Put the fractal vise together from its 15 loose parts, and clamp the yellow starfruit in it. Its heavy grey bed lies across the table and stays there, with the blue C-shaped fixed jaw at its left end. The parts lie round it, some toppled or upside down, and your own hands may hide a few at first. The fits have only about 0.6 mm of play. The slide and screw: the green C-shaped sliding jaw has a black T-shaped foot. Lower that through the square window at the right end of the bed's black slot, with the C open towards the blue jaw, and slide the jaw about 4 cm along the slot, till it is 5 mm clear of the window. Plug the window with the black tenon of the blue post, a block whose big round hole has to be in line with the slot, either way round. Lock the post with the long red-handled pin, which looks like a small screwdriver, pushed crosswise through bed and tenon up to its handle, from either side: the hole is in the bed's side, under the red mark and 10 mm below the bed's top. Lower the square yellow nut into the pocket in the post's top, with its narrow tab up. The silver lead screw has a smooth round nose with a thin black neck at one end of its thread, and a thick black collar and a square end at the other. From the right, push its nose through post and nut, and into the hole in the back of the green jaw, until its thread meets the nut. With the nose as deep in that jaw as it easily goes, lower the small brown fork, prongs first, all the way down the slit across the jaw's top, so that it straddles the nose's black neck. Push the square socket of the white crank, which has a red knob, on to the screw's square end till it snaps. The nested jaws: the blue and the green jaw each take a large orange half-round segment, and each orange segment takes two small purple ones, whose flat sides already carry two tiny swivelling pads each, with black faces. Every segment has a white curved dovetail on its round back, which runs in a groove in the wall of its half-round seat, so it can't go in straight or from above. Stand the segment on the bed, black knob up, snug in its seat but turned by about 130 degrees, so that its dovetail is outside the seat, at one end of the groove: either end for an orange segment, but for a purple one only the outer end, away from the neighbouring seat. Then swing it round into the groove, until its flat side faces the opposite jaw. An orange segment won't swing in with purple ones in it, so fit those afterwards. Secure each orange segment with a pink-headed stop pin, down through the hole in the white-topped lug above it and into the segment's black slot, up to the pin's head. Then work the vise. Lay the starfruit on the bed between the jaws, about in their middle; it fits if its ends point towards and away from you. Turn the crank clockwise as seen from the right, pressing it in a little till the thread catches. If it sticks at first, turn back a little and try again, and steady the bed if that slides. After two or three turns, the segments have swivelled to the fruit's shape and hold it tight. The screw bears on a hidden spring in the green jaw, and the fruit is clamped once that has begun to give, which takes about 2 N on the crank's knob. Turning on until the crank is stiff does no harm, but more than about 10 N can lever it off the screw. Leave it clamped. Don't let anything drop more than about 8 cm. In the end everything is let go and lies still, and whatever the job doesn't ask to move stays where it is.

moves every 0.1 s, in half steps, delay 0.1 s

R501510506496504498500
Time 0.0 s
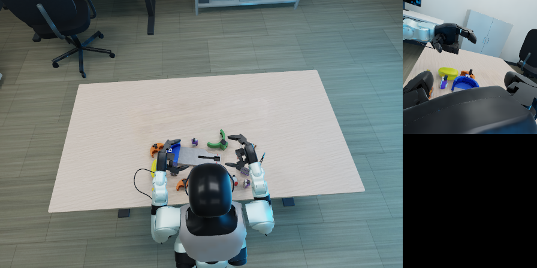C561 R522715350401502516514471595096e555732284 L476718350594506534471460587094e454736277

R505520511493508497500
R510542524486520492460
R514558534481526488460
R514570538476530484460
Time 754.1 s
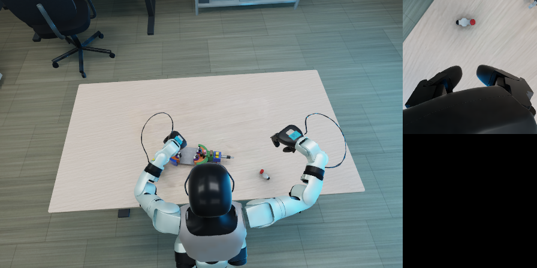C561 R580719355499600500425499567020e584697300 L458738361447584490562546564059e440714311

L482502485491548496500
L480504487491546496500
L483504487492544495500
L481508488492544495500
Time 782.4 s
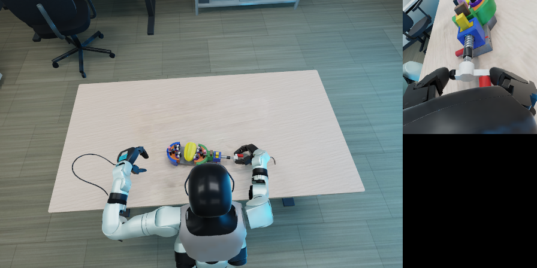C561 R537761361410540483507552585054e553726309 L433731345549587499503500600047e423701278

R491500501
R491500501
R487500501
R482500502
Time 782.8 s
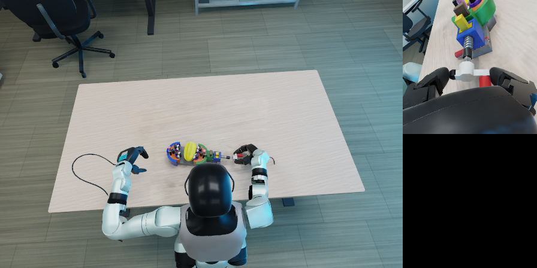C561 R536762361410540483507552585054e552726309 L433731345549587499503500600047e423701278

R480500503
R478500502
R482500502
R477498500
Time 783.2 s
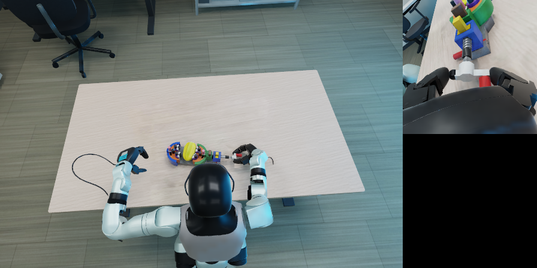C561 R535762362410541485509552585054e551726309 L433731345549587499503500600047e423701278

R500500500500500500490
R500500500
R496500498
R494502499
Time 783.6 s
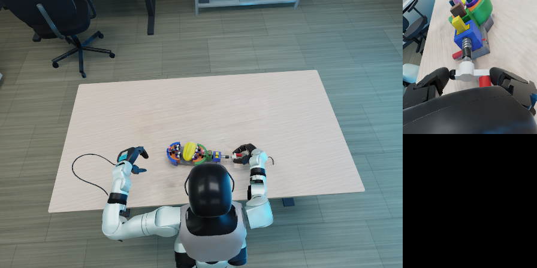C561 R535762362411542485510552585054e551726309 L433731345549587499503500600047e423701278

R494502499
R492502495499496503490
R493504493499492503490
R491502494499492503490
R492500495498496504490
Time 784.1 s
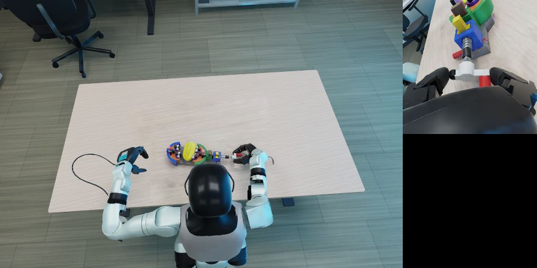C561 R535762362411542484508551586054e551726310 L433731345549587499503500600047e423701278

R493498497
R494496499
R496496500
R496498500
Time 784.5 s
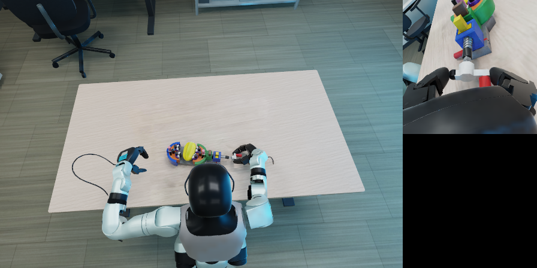C561 R535762362410541483508552585054e551726310 L433731345549587499503500600047e423701278

R496500500
R496502500
R494504499
R493504497
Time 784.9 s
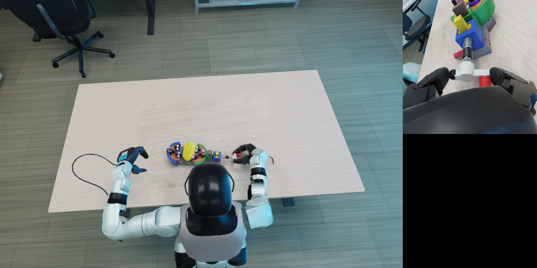C561 R535762362410541483507552585054e551725310 L433731345549587499503500600047e423701278

R493502497
R493498497
R493500497
R493500497
R493502497
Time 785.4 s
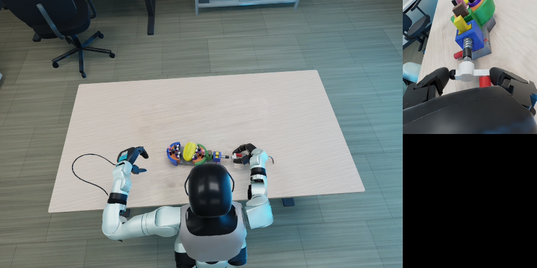C561 R535761362410541483507552585054e551725310 L433731345549587499503500600047e423701278

R493500497
R493500497
R494500499
R496500498
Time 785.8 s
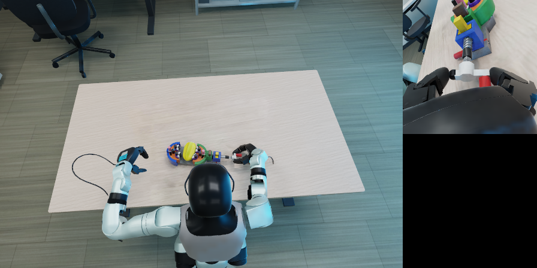C561 R535762362410541483508552585054e551726310 L433731345549587499503500600047e423701278

R496500498
R490500499
R487500501
R482500502
R478500502
R500500500500500500490
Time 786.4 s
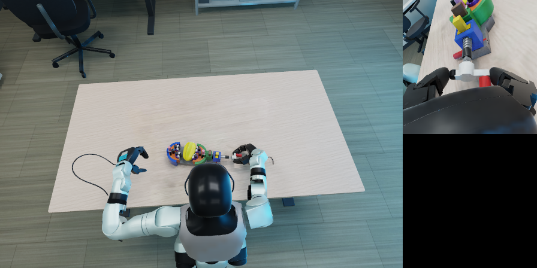C561 R535762362410541484509552585054e551726310 L433731345549587499503500600047e423701278

hold
R500498500
R502498499
hold
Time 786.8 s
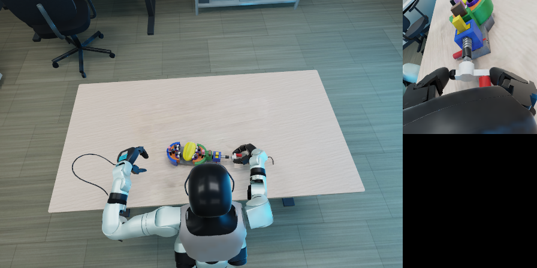C561 R535762362411542484509552585054e551726310 L433731345549587499503500600047e423701278

R502498499
R504500500
R510500501500500500490
R515500502502502499490
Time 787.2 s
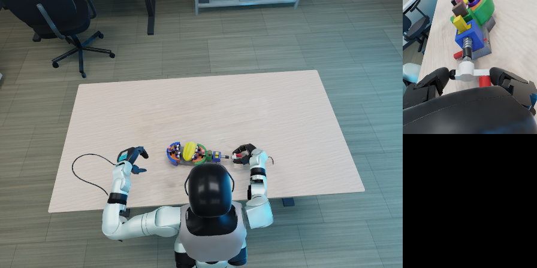C561 R535762362410541483508552585054e551726310 L433731345549587499503500600047e423701278

R515500502
R518498503514502496490
R520498502523502495490
R518496503536502494490
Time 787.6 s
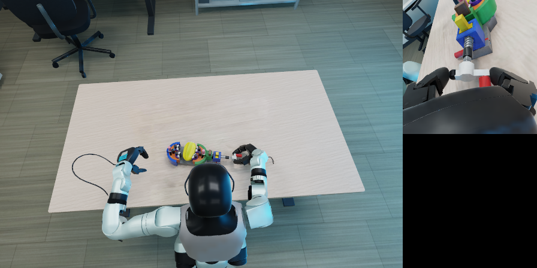C561 R536762361411541483506549587054e552726308 L433731345549587499503500600047e423701278

R514494503543502494490
R514490508550504493490
R514488510551504492490
R515488509550504493490
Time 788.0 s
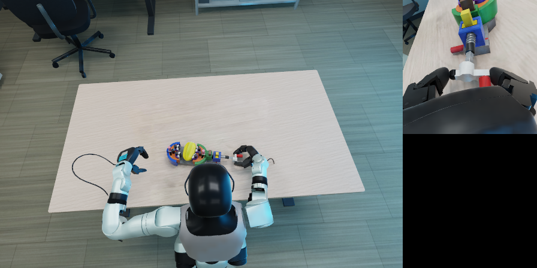C561 R536763360411546493507528596054e552730302 L433731345549587499503500600047e423701278

R514488508550502493490
R515490505550502493490
R514492503547502492490
R514494503536504494490
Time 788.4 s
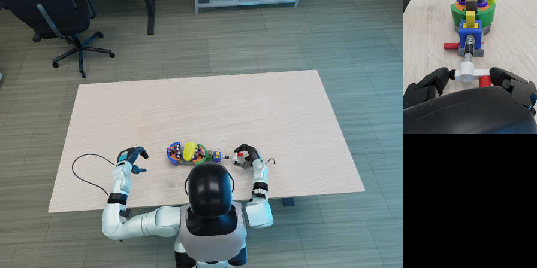C561 R537762361413549506507500600054e552731297 L433731345549587499503500600047e423701278

R512494504526504496490
R514496503515504498490
R514500503506504499490
R515500502
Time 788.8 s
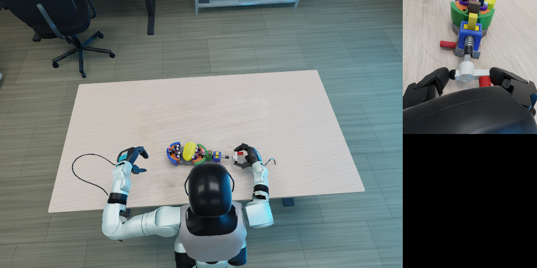C561 R537762361413548512506486599054e552732296 L433731345549587499503500600047e423701278

R515500502501506497490
R517498504502506496490
R514498503
R507500500
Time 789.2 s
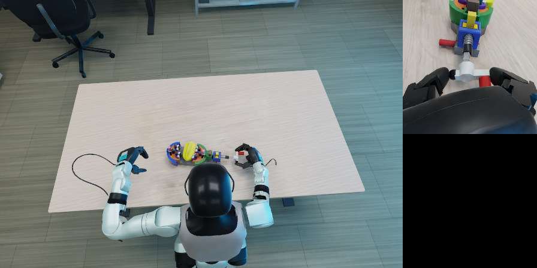C561 R538762362414549514508485599054e552732296 L433731345549587499503500600047e423701278

R504502500
hold
hold
hold
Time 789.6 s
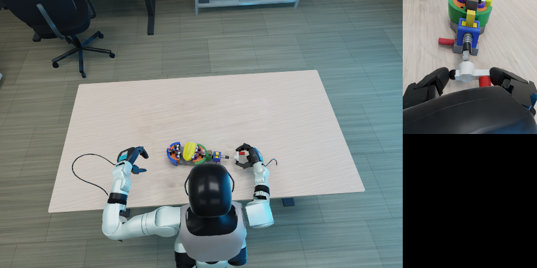C561 R538762362414549515509485598054e552732295 L433731345549587499503500600047e423701278

hold
R501500497497502495490
R499500494492504491490
R495500496494504490490
R489500497495502491490
R490500499
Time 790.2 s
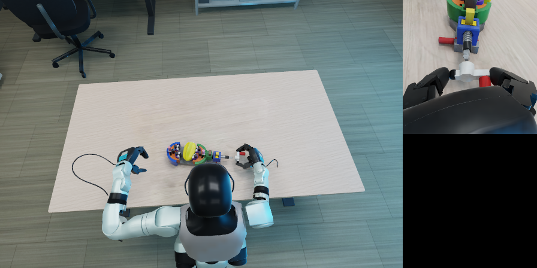C561 R539761361417553516511488599054e552732294 L433731345549587499503500600047e423701278

R489500497
R490502499
R490502499
R490502499
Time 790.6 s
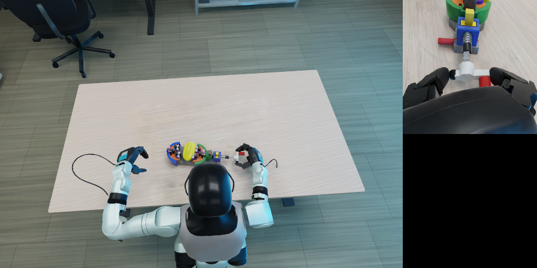C561 R538761361417554516512488599054e551733293 L433731345549587499503500600047e423701278

R488502500
R486500500
R487500501
R484500501
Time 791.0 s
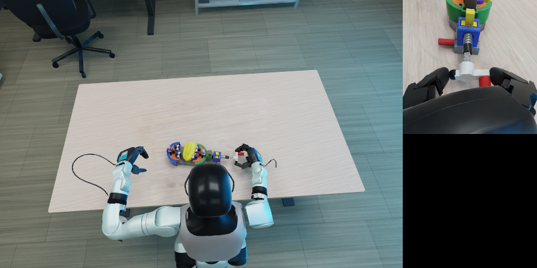C561 R537761361417554516512489599054e550733293 L433731345549587499503500600047e423701278

R482502502
R478500502
R476500503
R480498503
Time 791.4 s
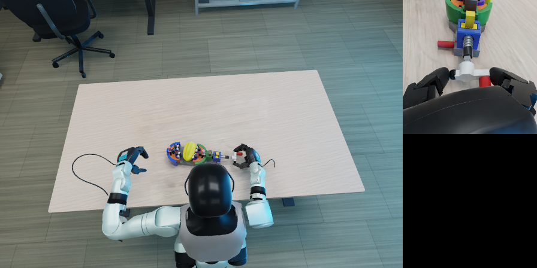C561 R535762361417554517512489599054e549733293 L433731345549587499503500600047e423701278

R480498503
R477500500
R478500499
R471500499
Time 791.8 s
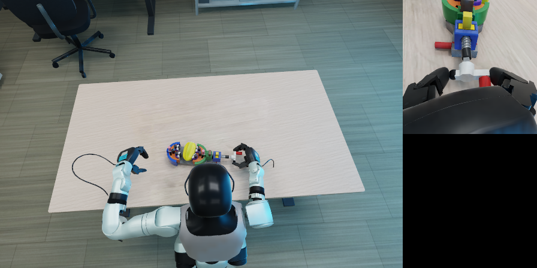C561 R534761362418554518514488598054e548733293 L433731345549587499503500600047e423701278

R475498501
R478500502
R477500500
R472500501
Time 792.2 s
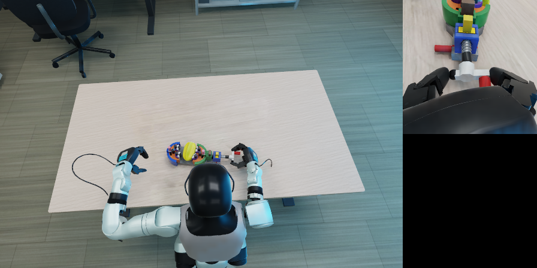C561 R533761362418555518514488598054e547733293 L433731345549587499503500600047e423701278

R474498500
R500500500500500500490
R500500500
hold
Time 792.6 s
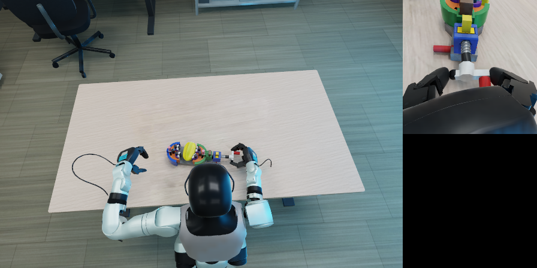C561 R532762362419555518514488598054e547733293 L433731345549587499503500600047e423701278

R496502500
R494502499
R494502499
R490500499
R490500499
R488498500
R486498500
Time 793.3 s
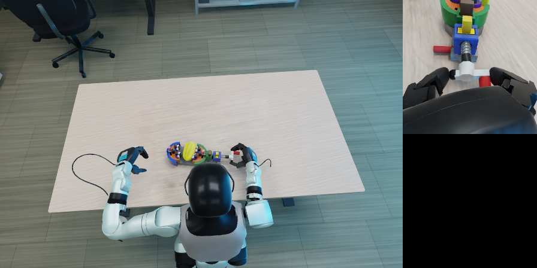C561 R532762362418555519515488598054e547733293 L433731345549587499503500600047e423701278

R483496499
R483496499
R480496498
R478494499
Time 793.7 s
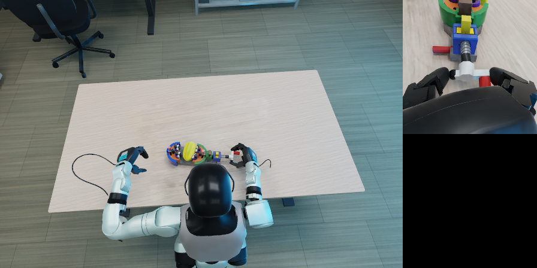C561 R532762362419556520516489598054e546733293 L433731345549587499503500600047e423701278

R478494499
R478494499
R500500500500500500490
hold
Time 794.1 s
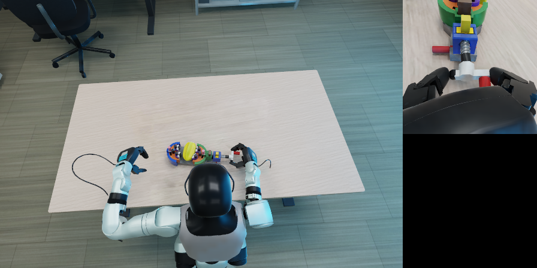C561 R532762362420556520517489598054e546733293 L433731345549587499503500600047e423701278

hold
R496500500
R493498500
R490498499
R488496500
R487496501
R486496500
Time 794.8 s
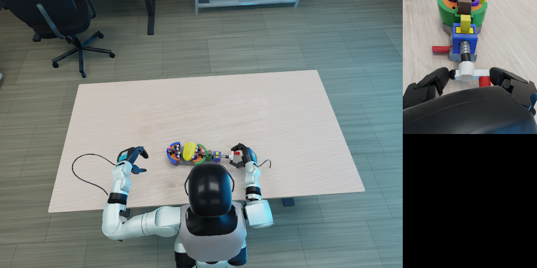C561 R532762362420556521518489598054e546733293 L433731345549587499503500600047e423701278

R500500500500500500490
hold
hold
hold
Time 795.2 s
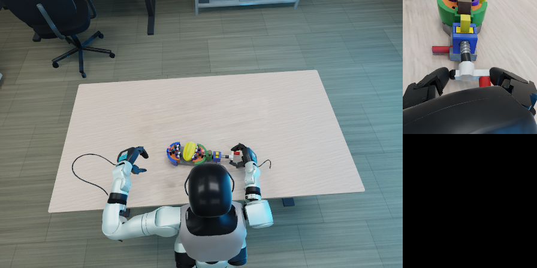C561 R532762362420557521518489598054e545734293 L433731345549587499503500600047e423701278

hold
R497498499
R499498498
hold
R499498498500500500517
R499498498500500500517
R500500500500500500512
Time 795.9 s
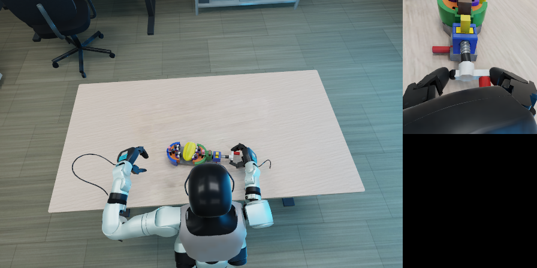C561 R531761362420556521518490598056e545734292 L433731345549587499503500600047e423701278

R504502500500500500508
R507502500499502498506
R504500500500502500506
R504500500500502500505
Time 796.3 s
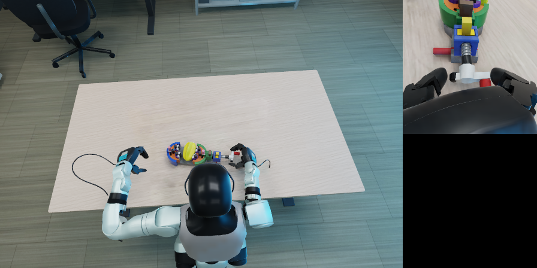C561 R531761362420556520517490598060e545734292 L433731345549587499503500600047e423701278

R503500501500500500505
hold
hold
hold
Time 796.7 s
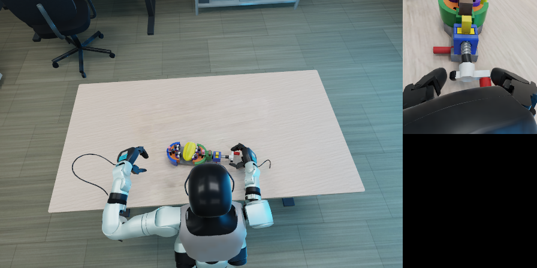C561 R531762362420556520517490598061e546734292 L433731345549587499503500600047e423701278

hold
R504496500
R508492497
R518484496
R529480494
R536482501496500493467
